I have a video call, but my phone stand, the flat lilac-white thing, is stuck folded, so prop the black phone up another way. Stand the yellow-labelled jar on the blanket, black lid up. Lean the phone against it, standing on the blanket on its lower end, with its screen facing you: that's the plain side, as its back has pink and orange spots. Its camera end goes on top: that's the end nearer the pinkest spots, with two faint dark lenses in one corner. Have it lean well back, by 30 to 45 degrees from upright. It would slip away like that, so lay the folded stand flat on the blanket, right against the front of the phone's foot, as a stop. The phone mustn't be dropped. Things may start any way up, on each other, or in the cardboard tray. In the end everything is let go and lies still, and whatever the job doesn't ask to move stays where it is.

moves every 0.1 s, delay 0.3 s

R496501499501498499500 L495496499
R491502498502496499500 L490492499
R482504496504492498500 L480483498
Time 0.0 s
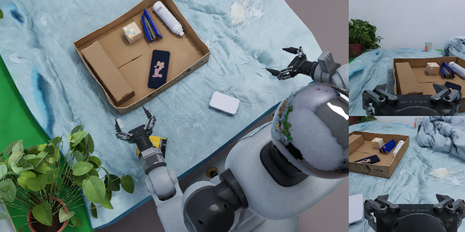C574 R590824402437557552564500577102e668783278 L458820352458524588590499543102e525797201

R476505494506489497500e519492518 L474477497e478500499
R481504495505491498500e517491516 L478480498e481499499
R482507493504491498500 L479481498
R479507494505490497500 L475479497
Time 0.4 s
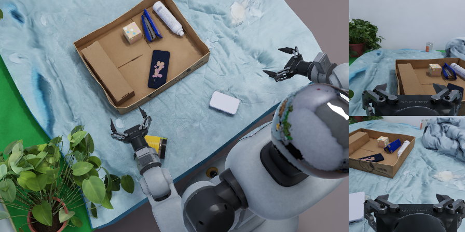C574 R584824401433556550556493583102e671782282 L452815351459525588590498543102e521797201

R477506494505489498500 L472476497
R477505494506489498500 L473476497
R477506493506489496500 L473476496
R477504493506490497500 L473477496
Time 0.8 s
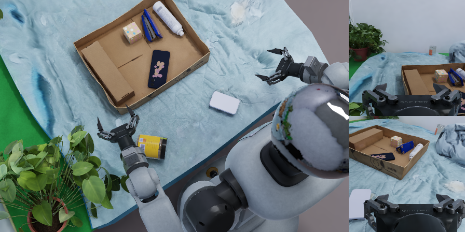C574 R577826399429555545545487588102e676781288 L443809350459525588590498543102e515798202

R475503493507488497500 L473478496e471493498
R474505491508486495500 L471477496e466489496
R482503494506491496500 L479485497
R481503493506490497500 L487491498
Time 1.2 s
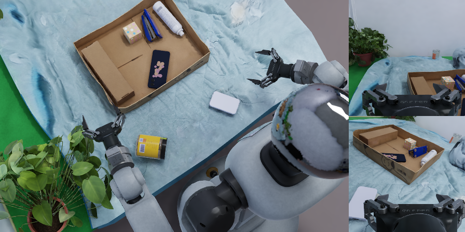C574 R566829396425555537528475593102e679782297 L432798348459524588590498543102e506798203

R474504491508487495500 L490494498e484489494
R471504490509485494500 L492494499e483486491
R471503489509485494500 L497500499
R472503489510485494500
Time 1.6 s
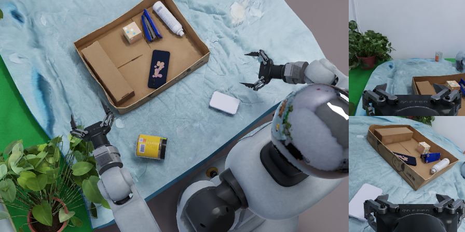C574 R559830394424556532513465593102e681783307 L426794348459524588590498543102e499795202

R473502488511485494500 Le491489493
R474502488511485494500 Le489486491
R475502488510485494500
R475501488511486494500
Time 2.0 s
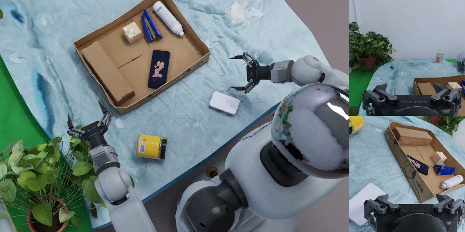C574 R548832390423559524490451587102e681785323 L425793347458524588590499543102e495792200

R475501489511486493500
R475500487511486494500 Le489486493
R475498489512486495500 Le488484492
R476499486511486495500
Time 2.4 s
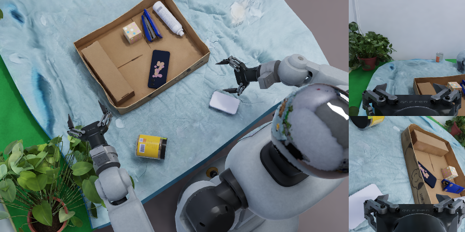C574 R536833384425564517465440572102e677787339 L425793348458524588590499543102e492789199

R476497488512486495500
R476497487512486495500
R476497487512486495500 Le491488495
R476497486512486496500 Le490487494
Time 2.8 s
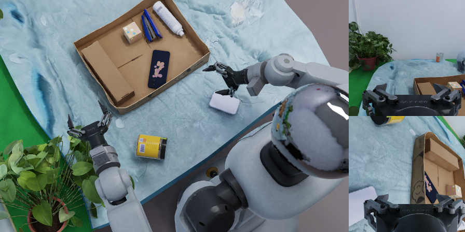C574 R527833380428568515447432551102e669791351 L425793347458524588590499543102e490786197

R476497486512487496500
R477497485512486496500
R477496483512485497500
R478497484512486497500
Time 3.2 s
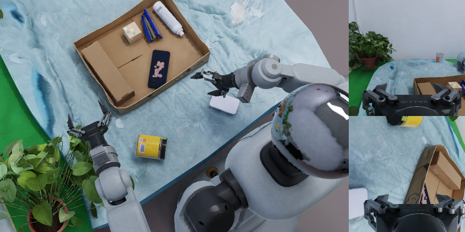C574 R518832375430571514434430527102e659796359 L425793347458524588590499543102e489784196

R478497483512486496500
R478497483512486497500 Le494492497
R478496482512485497500 Le494491497
R480498480511485497500
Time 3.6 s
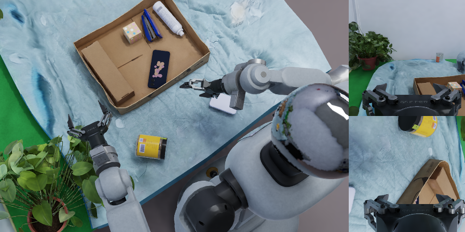C574 R509831369432572512427431499102e648799365 L425793348458524588590499543102e488783196

R479497480511485498500
R481499479510485497500
R482498478510484497500
R482499478510484498500
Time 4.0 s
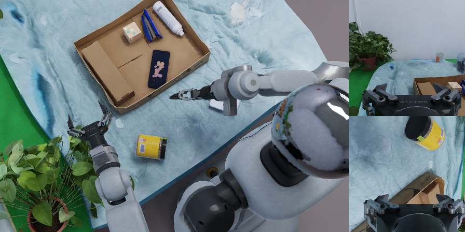C574 R502830362432573510427436475102e637801370 L425793348458524588590499543102e487781195

R483500478510484497500
R486502478510484496500e472493515
R486501478509484497500e473491516 Le496494498
R488503478509484497500 Le496494498
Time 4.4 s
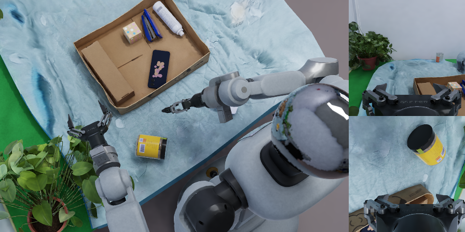C574 R494830352434575504435446447102e625801374 L425793348458524588590499543102e487781195

R489504477508484496500
R491505477508483496500
R491505478508483496500
R493507479508484495500e468482517
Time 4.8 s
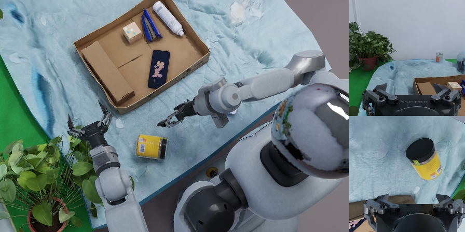C574 R489831342437578498448457427102e614799379 L425793348458524588590499543102e486780195

R495507480508485494500e466475521
R497504490505491496500
R498504492504492497500
R499507490505490495500e478477515
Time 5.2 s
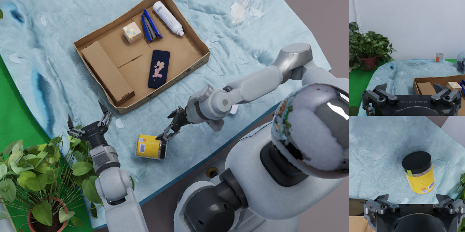C574 R487833333444583493464468412102e603794384 L425793348458524588590499543102e486780195

R498506489505490496500e474470518
R498502497504494498500
R500504496502496498500
R499504494502495498500e485480509
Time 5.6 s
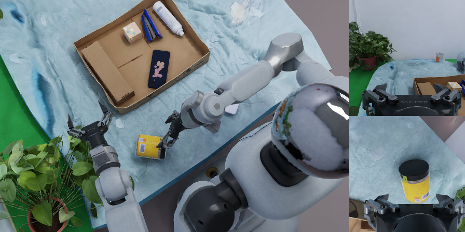C574 R486835329450586491474475407102e595786389 L425793348458524588590499543102e486780195

R500504494503495498500e482474512
R499502498504495498500
R500503495502495498500
R499503495502496498500
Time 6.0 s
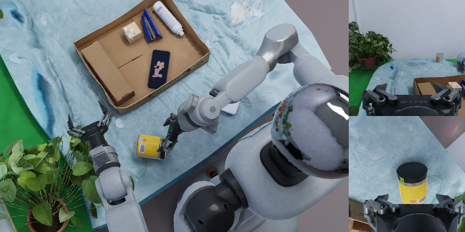C574 R486837327453588491480479404102e589780392 L425793348458524588590499543102e486780195

R500503495502496498500e485480505
R499501497501497499500e489481506
R499500503
hold
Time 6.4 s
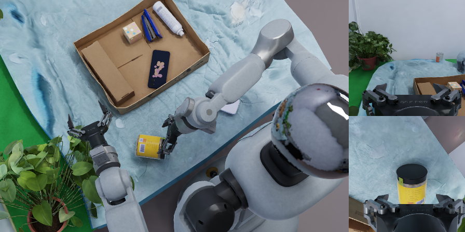C574 R486838324456589490485481403102e585776394 L425793348458524588590499543102e486780195

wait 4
R500503500
R499505499
R499506499
R500505499e496494501
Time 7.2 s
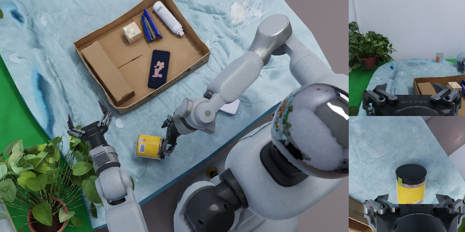C574 R486838324456589490486482403102e583771395 L425793348458524588590499543102e486780195

R499505498e495493502
R498505500
R498506499500501500500
R499504499
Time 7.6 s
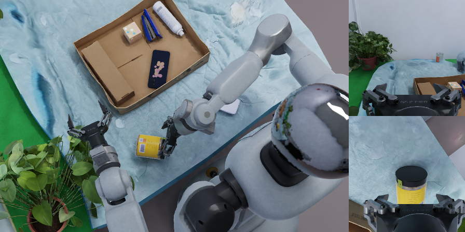C574 R486840324456589490486482403102e582771395 L425793348458524588590499543102e486780195

R500504498
R499505498
R498507498
R499505498
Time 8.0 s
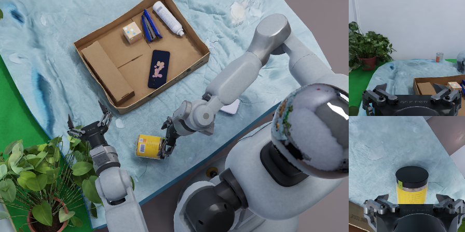C574 R485842324456589490486482403102e582771395 L425793348458524588590499543102e486780195

R499504499e496498499
R497505498e495498499
R496505499
R497503499
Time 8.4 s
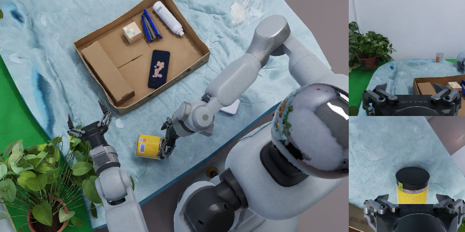C574 R485844324457589490485482403102e581771395 L425793348458524588590499543102e486780195

R498503499
R498505499
R497506498
R498504498
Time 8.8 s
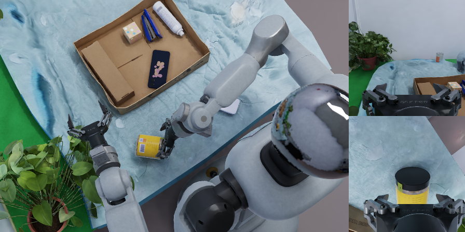C574 R484845324457590490485482403102e580771394 L425793348458524588590499543102e486780195

R498504498
R497505498
R497506498
R498504498
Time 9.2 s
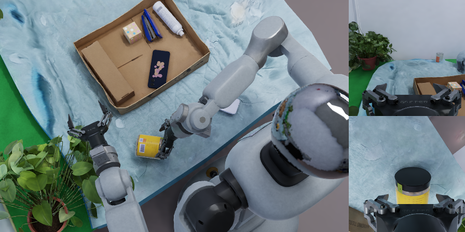C574 R483847324456589490486482403102e580772394 L425793348458524588590499543102e486780195

R498504499
R497504498
R497506498
R498504498
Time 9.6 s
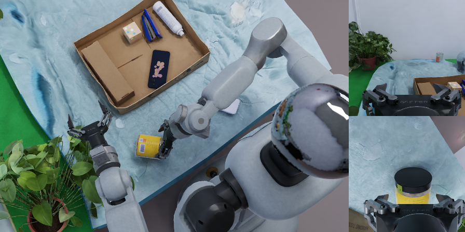C574 R482849323457590490485482403102e579773393 L425793348458524588590499543102e486780195

R498504499
R497504498
R497506498
R498504498
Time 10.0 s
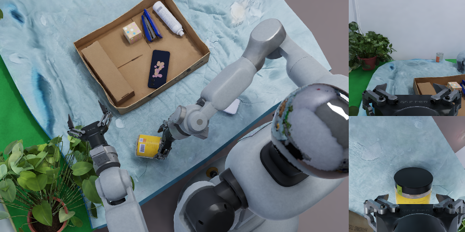C574 R481851323457590490485482403102e579773393 L425793348458524588590499543102e486780195

R498504498
R497505498
R498506498
R499504499
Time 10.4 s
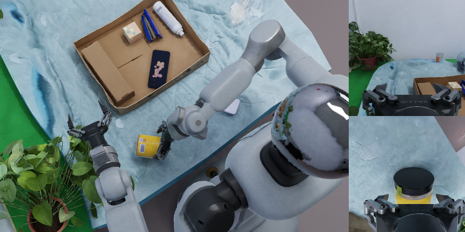C574 R480852323456590490485482403102e578774392 L425793348458524588590499543102e486780195

R498504498
R497505498
R497506498
R498503498
